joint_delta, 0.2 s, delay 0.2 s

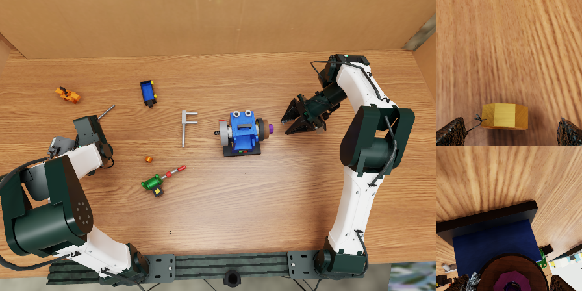R joints -6 142 118 -93 -41 74, 395 -189 90, -26 67 -69, -96 -10 27, 40. L joints 18 108 49 -4 -39 -52, 322 472 35, 14 71 -69, 98 -17 2, 52. Camera 62 39 785, 37 -2 -93, -3 -100 1

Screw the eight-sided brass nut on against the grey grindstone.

R500500500500500500501 L515523495527521530499
